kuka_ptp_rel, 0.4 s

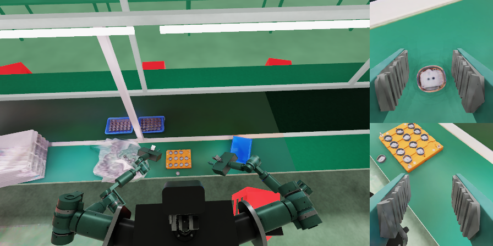R joints -92 58 73 -115 36 54 -7, 416 -199 175, 49 54 -69, 74 -67 0, 39. L joints 55 91 -52 -38 2 30 -35, 588 197 25, 62 -26 -74, -38 -92 0, 40. Camera -137 1 1440, 56 -2 -82, -5 -100 -1

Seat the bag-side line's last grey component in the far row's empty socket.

R: GRIP(36.7)
L: PTP_REL {A1 -0.39, A2 0.14, A3 0.17, A4 -0.01, A5 -0.32, A6 0.75, A7 -0.11}
L: GRIP(0.0)
